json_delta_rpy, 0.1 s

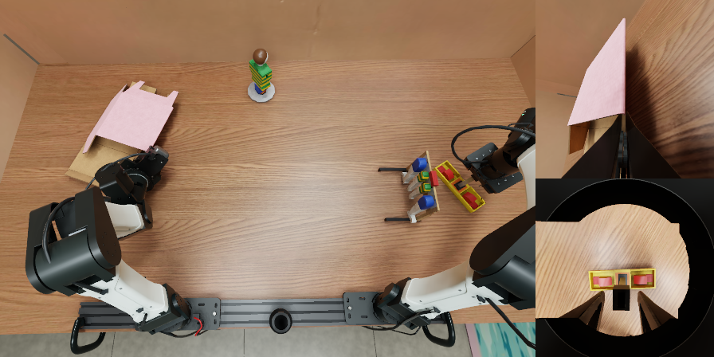R 303 -505 96, 13 -26 -96, -89 -45 0, 48. L 413 372 43, 91 10 -40, -25 -64 -72, 3. Camera 55 32 784, 35 -1 -94, -3 -100 0

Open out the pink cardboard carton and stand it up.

{"left": {"position": {"x": 0.7, "y": 1.2, "z": 1.8}, "rotation": {"roll": -3.4, "pitch": 1.3, "yaw": -0.3}, "grip": 0.00}}
